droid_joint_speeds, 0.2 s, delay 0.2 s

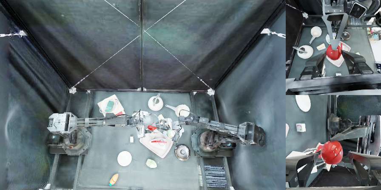R joints -21 -28 51 91 24 170, 55 -87 249, -9 93 -35, -3 35 94, 60. L joints 7 5 6 -1 31 2, 53 -64 245, 6 -74 -67, -100 -8 -1, 49. Camera -228 -13 1246, 45 0 -89, 1 -100 0

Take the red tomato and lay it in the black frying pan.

[0.00, 0.00, 0.00, 0.00, 0.00, 0.00, 0.00, 0.00, 0.08, -0.13, 0.00, 0.05, 0.00, 0.49]
